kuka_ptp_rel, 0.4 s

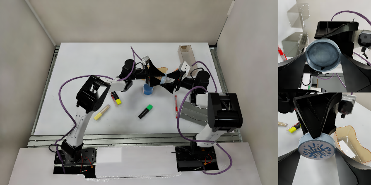R joints -3 94 34 59 -66 0, 358 -165 167, 44 90 -2, 90 -44 -2, 66. L joints -37 135 86 49 51 -92, 369 -150 167, 6 -100 -1, 3 -1 100, 66. Camera -179 -1 951, 51 -2 -86, -3 -100 1

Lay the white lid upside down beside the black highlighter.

R: PTP_REL {A1 0.12, A2 -0.11, A3 -0.21, A4 0.69, A5 0.62, A6 0.05}
R: GRIP(81.8)
L: PTP_REL {A1 0.01, A2 -0.14, A3 -0.22, A4 -0.67, A5 -0.23, A6 0.54}
L: GRIP(25.9)
